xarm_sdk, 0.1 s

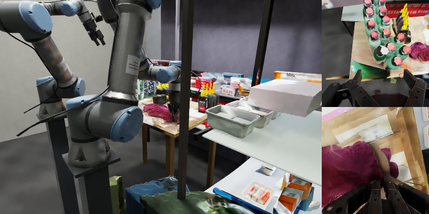R 505 -229 15, 0 0 -100, -21 -98 0, 9. L 371 368 419, 47 -2 -88, 2 -100 4, 87. Camera -199 -958 405, 61 74 -30, 77 -64 0
right.set_servo_cartesian([504.8, -229.3, 15.3, -179.8, 0.1, -11.9])
right.set_gripper_position(85)
left.set_servo_cartesian([370.5, 367.7, 419.4, 177.6, -27.8, 2.4])
left.set_gripper_position(848)

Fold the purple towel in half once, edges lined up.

right.set_servo_cartesian([504.8, -229.2, 20.9, -179.8, 0.1, -11.9])
right.set_gripper_position(3)
